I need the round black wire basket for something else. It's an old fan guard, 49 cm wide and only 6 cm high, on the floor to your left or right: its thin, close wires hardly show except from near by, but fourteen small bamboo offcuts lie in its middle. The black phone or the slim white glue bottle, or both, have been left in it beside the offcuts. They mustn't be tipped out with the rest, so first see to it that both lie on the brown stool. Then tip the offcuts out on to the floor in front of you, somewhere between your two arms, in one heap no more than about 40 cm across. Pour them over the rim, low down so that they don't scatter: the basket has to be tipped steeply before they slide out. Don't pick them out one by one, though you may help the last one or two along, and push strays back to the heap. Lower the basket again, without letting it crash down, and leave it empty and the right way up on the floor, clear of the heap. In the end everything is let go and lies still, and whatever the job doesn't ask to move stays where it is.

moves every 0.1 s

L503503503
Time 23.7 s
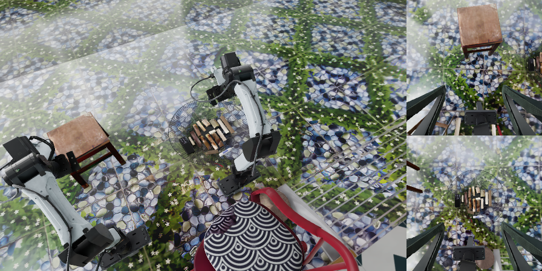C558 R518689415478589539588501547098 L373688332477589540587500549098

L506505506
L513514514500500502495
L521519522501499503495
L529526531503498505491
L532528538505496506493
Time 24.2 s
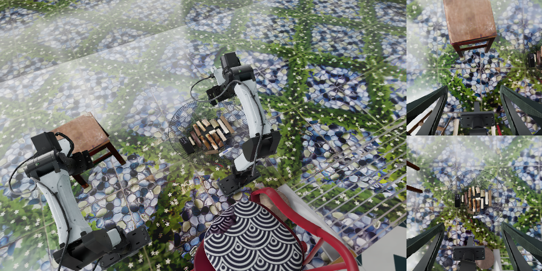C558 R518689415478589539588501547098 L384697339479590538590502544089

L534531543506494507490
L533532547507492508494
L533533549508491508493
L533536550508490508495
L535538550508490507494
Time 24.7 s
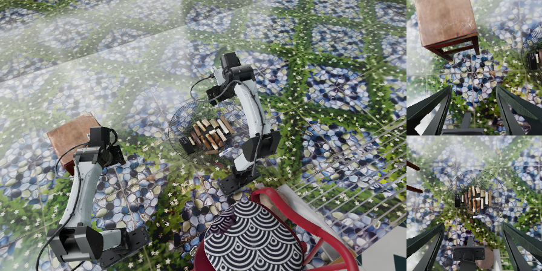C558 R518689415478589539588501547098 L403715355473588539590509542076

L537538549509491507500
L538537547510491506500
L540537546510492506500
L542537544509492506500
L545537543509493506500
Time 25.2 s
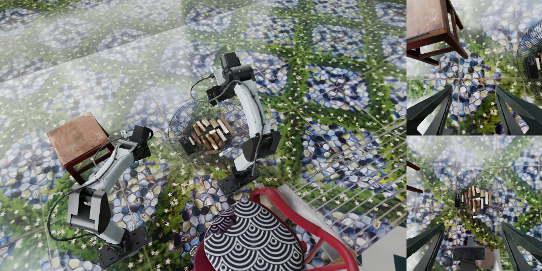C558 R518689415478589539588501547098 L423734371466585540589515544074

L547534543510494505500
L549529546512494504500
L550527545512494503500
L552530543511494504500
L553532539510495504500
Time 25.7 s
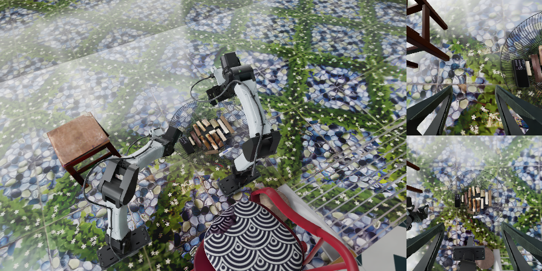C558 R518689415478589539588501547098 L443750385462581545587515546074

L553533536509495504500
L551532533508496504500
L549532531507496504500
L543530525505496505500
L537528520503496506500
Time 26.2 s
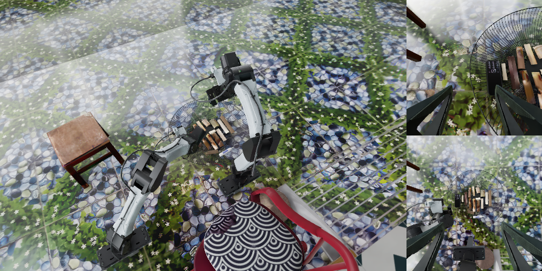C558 R518689415478589539588501547098 L469767401462576552587511548074

L528524514502496507500
L521521510501497507500
L510515503500497507500
L504511499499497507500
L497507496498498507500
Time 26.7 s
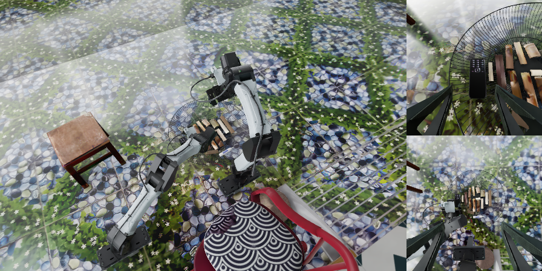C558 R518689415478589539588501547098 L480774406460574554586510550074

L495504495499498506500
L493503494499499506500
L494503494499499506500
L494503495499499506500
L495503495499499506500
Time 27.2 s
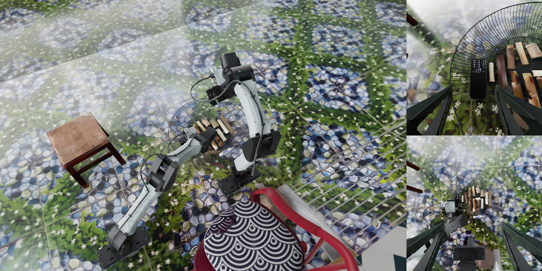C558 R518689415478589539588501547098 L479774406458574553585512551074

L496503496499499505500
L498503497
L499501498
hold
hold
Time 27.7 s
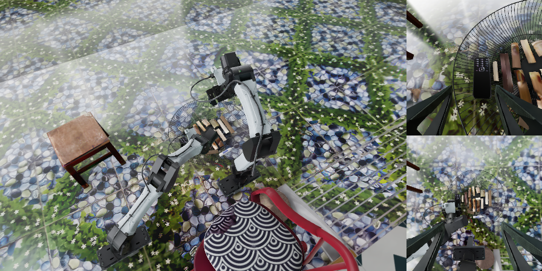C558 R518689415478589539588501547098 L478775404455572552584516551074

L501499501
hold
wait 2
L500506502
L500510504500501499500
L500522507499502499500
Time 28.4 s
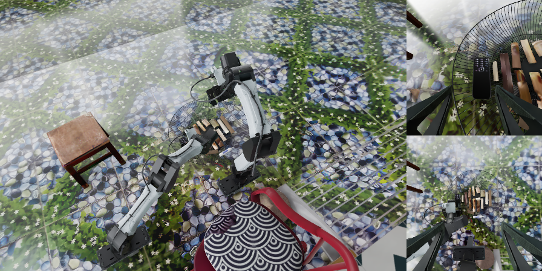C558 R518689415478589539588501547098 L478776405455572552584516551074

L500532510498504499500
L500535511498504499500
L500534511498504499500
L500526511499503497500
L501519511500502497500
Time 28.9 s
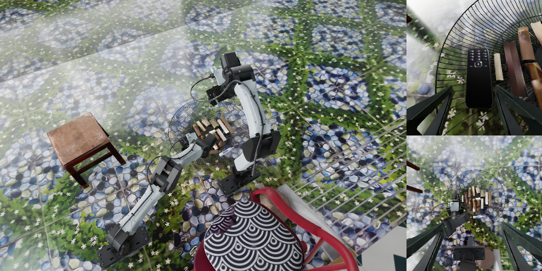C558 R518689415478589539588501547098 L478789406455572552586519548074

L501515509500502497500
L502514508500502497500
L500512506499501497500
L500509506499501497500
L499506505499501497494
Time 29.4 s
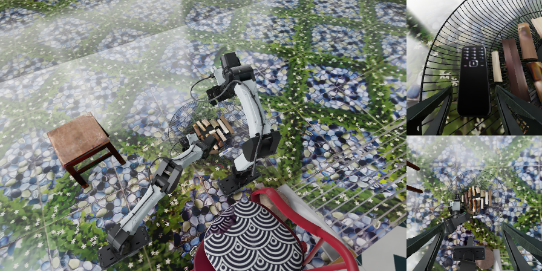C558 R518689415478589539588501547098 L479792408456572554586517548073

L498505503498501498494
L498504503498501498491
L497505502498501498494
L497504502498501498500
L497504502
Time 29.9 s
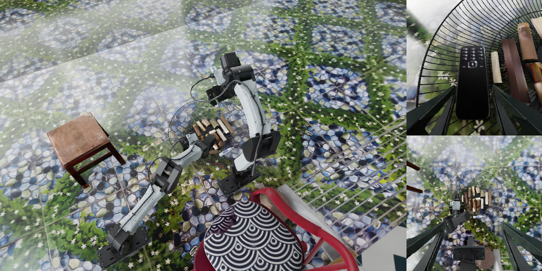C558 R518689415478589539588501547098 L479793409457573554587516547063

L498503500
hold
L500501498499500500494
L500501497499500500494
L499500498499500500488
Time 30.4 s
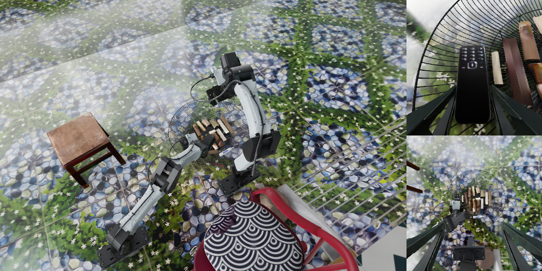C558 R518689415478589539588501547098 L479794409458573554587515547058

L499500498499500500488
L501499499499500500488
L501500499499500499488
L502499499499500499494
L502499499499500499494
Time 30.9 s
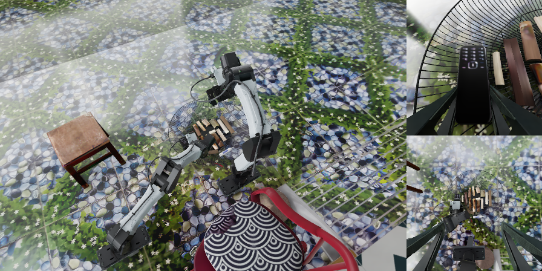C558 R518689415478589539588501547098 L478794409457573554587516547050

L502499499499500499494
L502499499499500499504
hold
hold
hold
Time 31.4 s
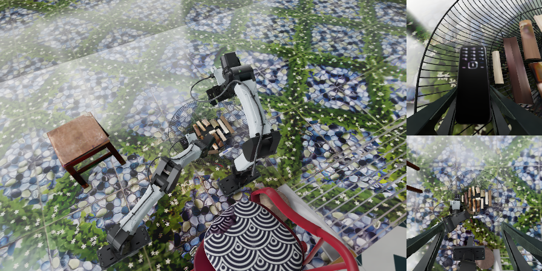C558 R518689415478589539588501547098 L479794409458574553587516547050

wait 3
L500495501
L500489501
L500476500
L499462500
L498443498
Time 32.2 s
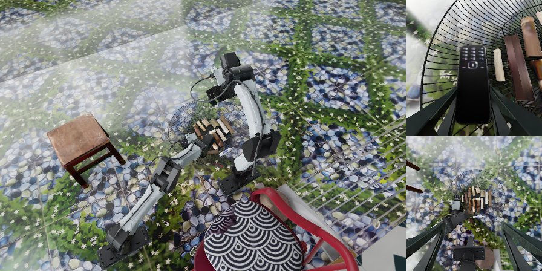C558 R518689415478589539588501547098 L478792407458576550587518546050

L498426499504499500500
L495418502506499499500
L491419504507499499500
L483430502507499499500
L475441501505499500500
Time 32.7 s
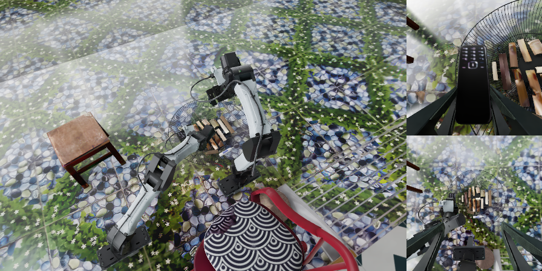C558 R518689415478589539588501547098 L476769404459576550587517546050

L466449501505498500500
L463449505506498500500
L460446506507499499500
L461442507508499498500
L458438506509500498500
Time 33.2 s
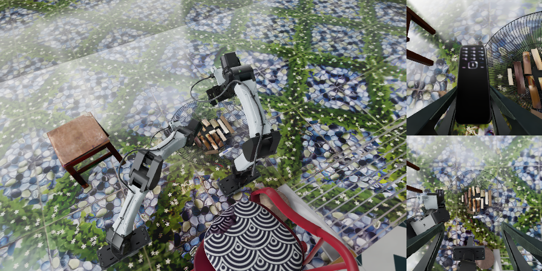C558 R518689415478589539588501547098 L460756402457577547586518549050

L455436506509500498500
L449436503508500499500
L444435503508500499500
L438437500508500499500
L435439499508500499500
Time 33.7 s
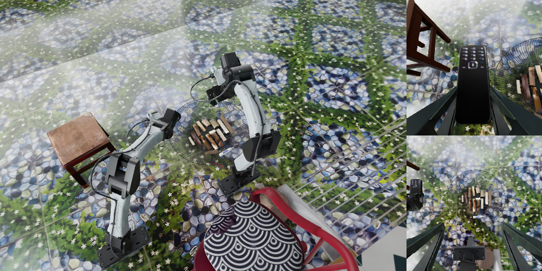C558 R518689415478589539588501547098 L438737400458578547584514552050

L432443497508500500500
L430447497508500500500
L428454495507501500500
L426459495507501500500
L425466495508501500500
